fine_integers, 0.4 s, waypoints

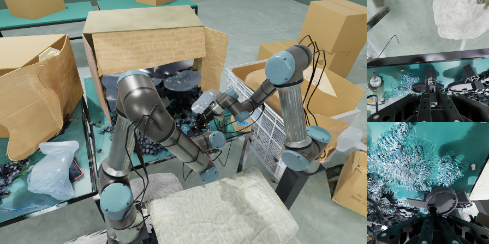R 416 -14 56, 10 70 -71, -99 14 0, 1. L 324 -1 71, 75 -5 -66, 9 100 3, 16. Camera -512 412 1005, 70 -27 -66, -36 -93 0
41632,-1415,5573,-16222,18598,6648,68,32385,-115,7119,1162,22951,-169,1552

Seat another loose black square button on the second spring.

41618,-1432,5588,-16219,18629,6645,31,32226,-462,7046,1402,22835,-73,40
